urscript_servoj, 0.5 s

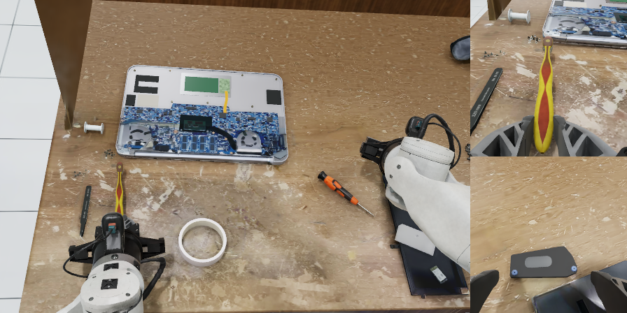R joints -53 -27 37 -87 98 21 -44, 536 -426 41, 64 -26 -72, -38 -93 0, 78. L joints 95 -65 -49 -117 -43 26 59, 408 99 26, 83 5 -56, 6 -100 1, 14. Camera 5 2 850, 55 -12 -83, -7 -99 10
servoj([-0.9310, -0.4789, 0.6473, -1.5240, 1.7155, 0.3619, -0.7708]) # right
rq_move(13) # right
servoj([1.6526, -1.1420, -0.8467, -2.0359, -0.7428, 0.4493, 1.0298]) # left
rq_move(213) # left

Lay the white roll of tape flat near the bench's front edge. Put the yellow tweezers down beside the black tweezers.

rq_move(10) # right
servoj([1.6698, -1.1451, -0.8494, -1.9959, -0.7056, 0.4222, 0.9860]) # left
rq_move(255) # left
